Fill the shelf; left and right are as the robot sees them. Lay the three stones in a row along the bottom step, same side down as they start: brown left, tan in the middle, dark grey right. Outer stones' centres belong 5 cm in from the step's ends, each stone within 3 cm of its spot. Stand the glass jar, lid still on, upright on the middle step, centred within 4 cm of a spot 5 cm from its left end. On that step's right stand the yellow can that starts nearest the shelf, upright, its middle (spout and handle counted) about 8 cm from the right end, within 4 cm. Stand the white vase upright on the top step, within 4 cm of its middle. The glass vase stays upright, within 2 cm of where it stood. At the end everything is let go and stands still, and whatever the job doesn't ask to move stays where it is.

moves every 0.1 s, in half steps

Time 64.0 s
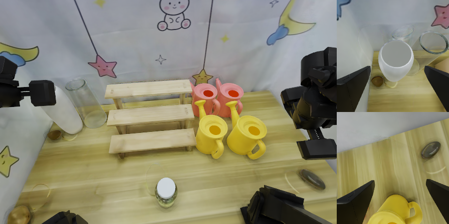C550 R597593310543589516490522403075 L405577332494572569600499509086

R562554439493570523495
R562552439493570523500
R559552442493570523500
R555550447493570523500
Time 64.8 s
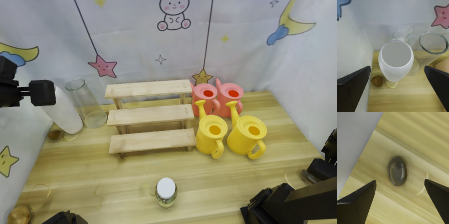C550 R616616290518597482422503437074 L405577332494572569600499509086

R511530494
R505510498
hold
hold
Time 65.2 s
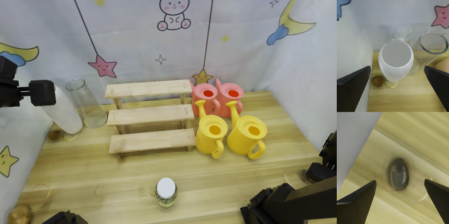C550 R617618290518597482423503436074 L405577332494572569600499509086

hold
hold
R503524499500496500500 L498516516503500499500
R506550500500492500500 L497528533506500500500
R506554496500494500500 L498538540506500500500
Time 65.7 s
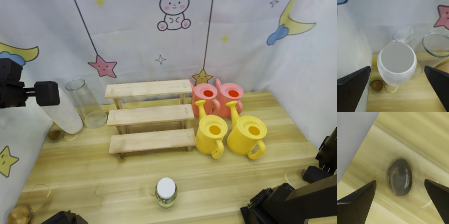C550 R618624289519597483425503434074 L404581336494570571600499509086

R506542496 L498536540506500500500
R504522495500500500460 L495528533
R501508498499498502460 L498522525
R500498500500500500460 L500512511
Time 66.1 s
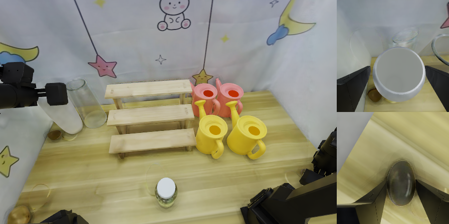C550 R618628289519597483425503433040 L404586342494569573600500509086

R500498500500500500460 L501504503
R500498500500500500461 L500500500501500498460
R502498501500500500461 L500500500503500499460
R500478500500500500461 L500500500500500500460
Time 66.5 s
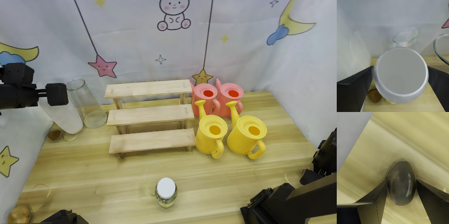C550 R619627289519597483425503433040 L403587342494568573600500509074

R498456499 L502498501500500500460
R498438499 L502476501500500500460
R500434500 L499458497500500500460
R500458500 L502434501
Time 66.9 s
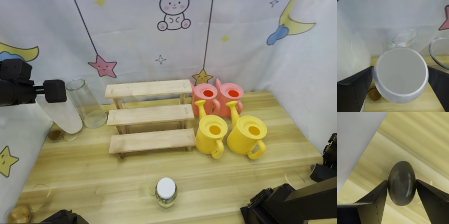C550 R618617289519597483425503433040 L404582341494570572600499509074

R499486497 L502426501
R500500500 L502452501
L499480502
L499494502
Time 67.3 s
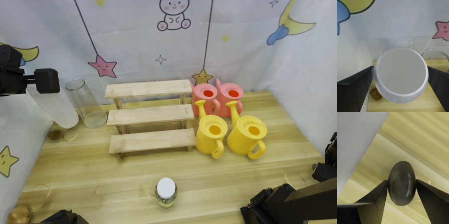C550 R618616289519597483425503433040 L404575341494569572600499509074

L499496502
L499494502
L499494502
hold
hold
L500496500
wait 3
R476492505500488500490 L505478487
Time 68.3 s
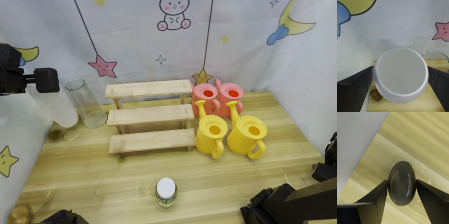C550 R618615289519597483426503433039 L404574341494569572600499509074

R454480511501476498490 L510456476
R420464521501460498490 L516420461
R396454526499450497490 L520400452
R381450526497444497490 L533390447
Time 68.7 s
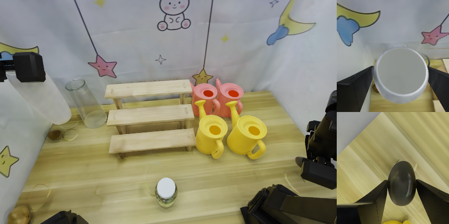C550 R601608293524596489448504414039 L407558334494568573600499509074

R380448528499442497490 L541390448
R379448530499442497490 L572410463500508500490
R377448531499442497490 L596430477500516500490
R378456531500440496490 L617462499498522499490
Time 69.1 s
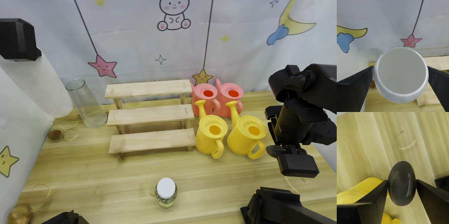C550 R576598299529596499487503401039 L423540328499568573600500501074

R380466532501438498490 L625482513499524497490
R384478534502432496490 L625494527501524498490
R385484536503430497490 L622496534501524498490
R385492536503428497490 L618496545500520500490
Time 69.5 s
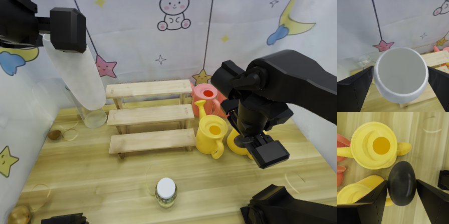C550 R553594306528595514533504406039 L448538333512568572599499484074

R384494538504428495490 L617496551498518499490
R384496538504428495490 L612496560497516501490
R382496537504428495490 L610494563500516500490
R393500538504428495490 L604496561500514500490
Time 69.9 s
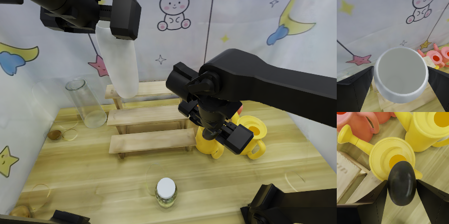C550 R530594313520594528575504433039 L472537345521568570596499472074

R403502535504426495490 L599500559500514500490
R417516532503446497490 L567506541500510500490
R426528527503464497490 L537516524
R454554522503484499490 L515526511
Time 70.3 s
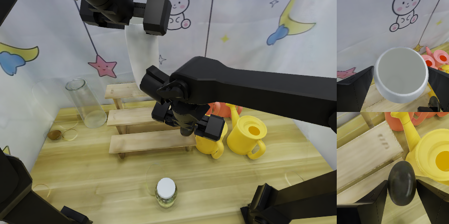C550 R516597319512593535592503461039 L483539352525569568594499466074

R475574518500492500490 L505526504
R491574511 L499516502
R496560505 L497506501
R499542502
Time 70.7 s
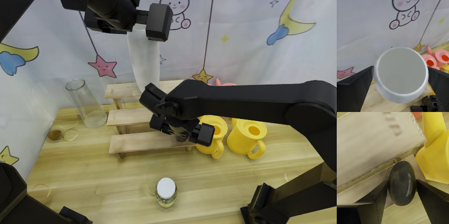C550 R513612321511593535593503465039 L484542353525569568594499467074

R498532499
R500516500
R500504500
hold
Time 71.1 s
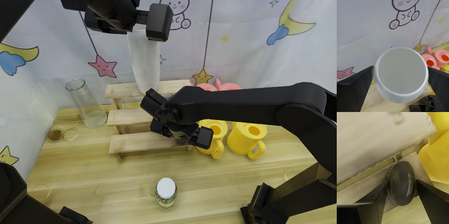C550 R513615321511593535594502465039 L484542353525569568594499467074

hold
hold
R497500501500500500522 L500500500500500500514
R500498500500500500522 L500498500500500500513
R500500500500500500522 L500500500500500500513
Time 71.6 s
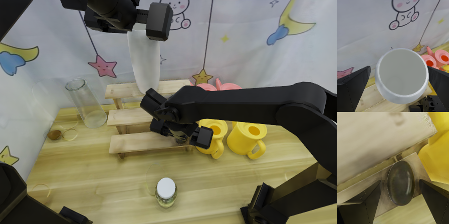C550 R512614321511593535594502465060 L484541353525568569594499467087

hold
R498480488 L493486480
R497456481 L487466460
R513436464502492501500 L471464440498494499500
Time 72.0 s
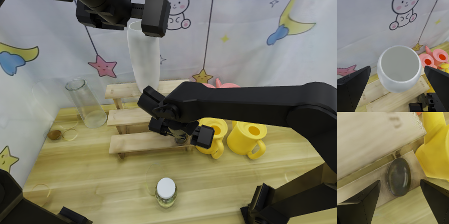C550 R512609318510593535594502465061 L482537347525568569594499467086

R533432451500486500500 L460478431496486498500
R560436440500474500489 L444524427493468495500
R578442433498468499489 L432560424490454492500
R588452435500460500494 L425584421489446491500
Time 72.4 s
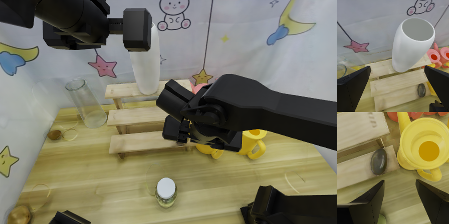C550 R525596306504593536599503483049 L471543332511571570599494491086

R593458439500454500500 L421584419489444491500
R588476455501444498500 L419586418488444493500
R581492467499438497500 L420586417488444493500
R558514485499454497500 L420584417489444491500
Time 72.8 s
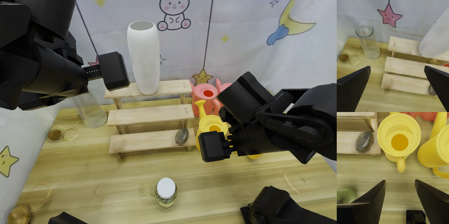C550 R540592298493593535599502515045 L457557317491575566596490525086

R538526497501470498500 L420584417489444491500
R517536507501488498500 L422582417489446491500
R504538512 L423584416488446493500
R499526508 L423582416489444491500
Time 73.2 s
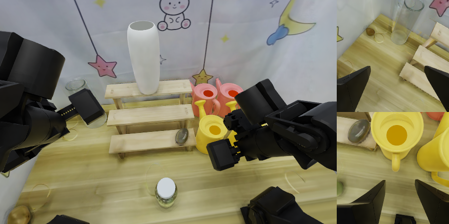C550 R545598299489594533596501529045 L439575298471581551576487564086

R501508503 L423584416488444493500
L423580416490444494500
L425582416490446494500
L425580416490444492500
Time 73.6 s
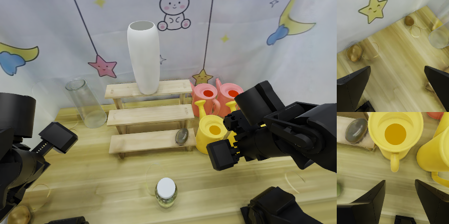C550 R546599299489594533596501529045 L424591281458586531544490589086

L425580416488446493500
L423582416488444493496
L423580416488444493500
L431578432492454494500
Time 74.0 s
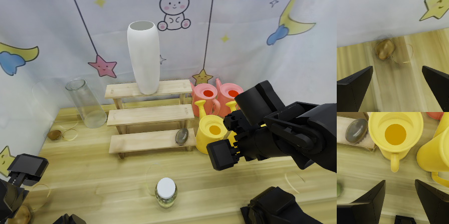C550 R546599299489594533596501529045 L409606264454589508507495600079

L439578444492464494500
L455566468495482496500
L469556485499494497500
L486528496
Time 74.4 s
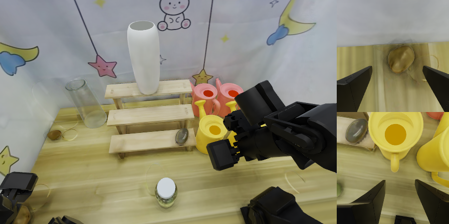C550 R546599299489594533596501529045 L401618259457590500495498600080

L497512497
hold
hold
hold
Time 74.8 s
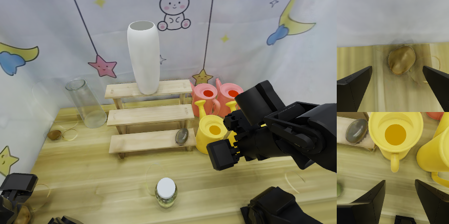C550 R546599299489594533596501529045 L401619259457590500495498600080

hold
L491514511
L483526521
L480536516
L480538507
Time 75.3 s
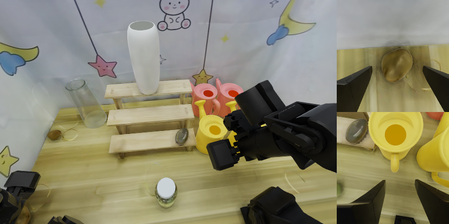C550 R546599299489594533596501529045 L397624261457590500495498600080

L485532500
L487524499
L494512500500500500460
L497504501500500500460
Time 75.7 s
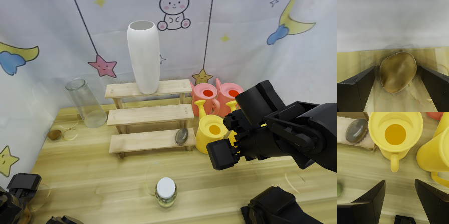C550 R546599299489594533596501529045 L395628261457590499495498600060

L500500500500500500460
L500500500500500500460
L500500500500500500460
L500500500500500500460
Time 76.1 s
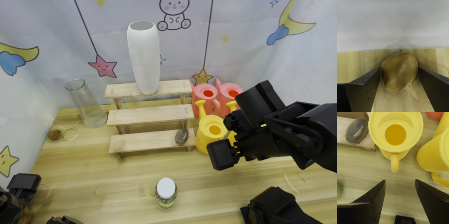C550 R546599299489594533596501529045 L395629261457590499495498600052

L500476500
L500454500
L500438500
L501434498
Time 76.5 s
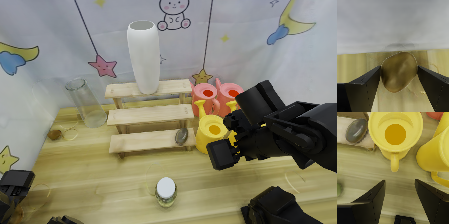C550 R546599299489594533596501529045 L396621261457590499495498600052

L500458500
L500486500
hold
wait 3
L521498513500510500490
